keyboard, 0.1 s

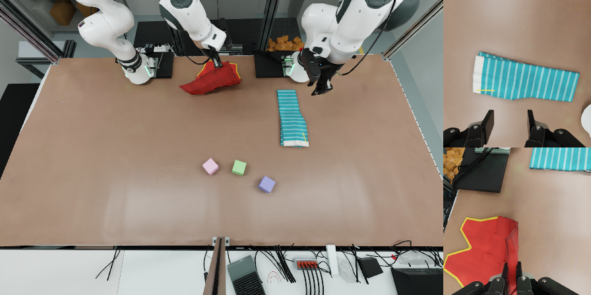R -19 649 657, 31 93 22, 24 15 -96, 12. L 382 616 480, 4 100 2, -16 -2 99, 46. Camera 937, -1 94 33, 100 2 0

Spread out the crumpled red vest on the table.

R> d10 f20 s18 i1 j1 x12 L> a2 f4 w4 e2 x1
